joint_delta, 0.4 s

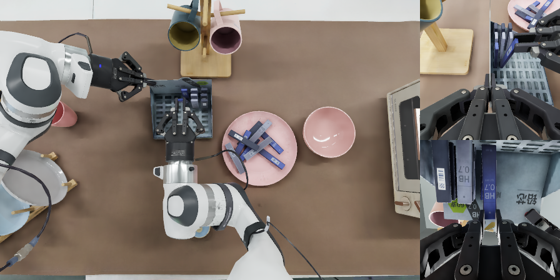R joints 62 35 -16 -102 -115 126 -37, 629 76 120, 100 0 -8, 0 100 -6, 18. L joints -1 29 -12 -91 -52 117 108, 683 157 131, 1 -77 -63, -100 -1 0, 3. Camera 439 -1 854, 12 0 -99, -1 -100 0

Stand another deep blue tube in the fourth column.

R500498502492492500537483 L500504503504508494496497
